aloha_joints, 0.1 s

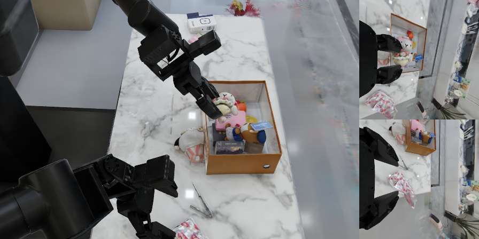R joints 17 -61 16 -129 -80 27 -47, 368 -281 187, 62 0 -78, 0 -100 0, 82. L joints -29 29 -59 -109 86 17 70, 461 25 208, 64 -9 -77, 7 -98 17, 40. Camera 385 -550 911, -3 60 -80, 100 5 0
[-0.507, 0.507, -1.022, -1.895, 1.504, 0.301, 1.216, 0.48, 0.294, -1.066, 0.286, -2.243, -1.390, 0.474, -0.824, 1.00]

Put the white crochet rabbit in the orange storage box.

[-0.488, 0.411, -1.049, -1.695, 1.380, 0.255, 1.083, 0.34, 0.294, -1.066, 0.286, -2.243, -1.390, 0.474, -0.824, 1.00]
